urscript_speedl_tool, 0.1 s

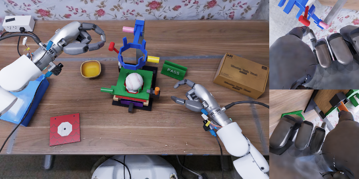R 153 734 363, -86 44 26, -32 -7 -94, 37, tips -49 -137 236, -47 -185 236, -19 -143 134, -1 -140 129, 18 -149 122. L -98 511 434, 94 34 -6, 4 6 100, 0, tips -49 163 217, -51 168 220, -29 149 127, -8 150 123, 8 157 114. Camera 863, -1 89 46, 100 1 0

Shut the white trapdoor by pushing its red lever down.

speedl(in_tool([0.000, 0.000, 0.000, 0.00, 0.00, 0.00]), a=5) # right
rq_move(147) # right
set_thumb([0.000, 0.000, 0.000]) # right
set_index([0.000, 0.000, 0.000]) # right
set_middle([0.000, 0.000, 0.000]) # right
set_ring([0.000, 0.000, 0.000]) # right
set_little([0.000, 0.000, 0.000]) # right
speedl(in_tool([0.058, 0.009, 0.101, -0.10, -0.03, -0.03]), a=5) # left
rq_move(255) # left
set_thumb([0.000, 0.000, 0.000]) # left
set_index([0.000, 0.000, 0.000]) # left
set_middle([0.000, 0.000, 0.000]) # left
set_ring([0.000, 0.000, 0.000]) # left
set_little([0.000, 0.000, 0.000]) # left
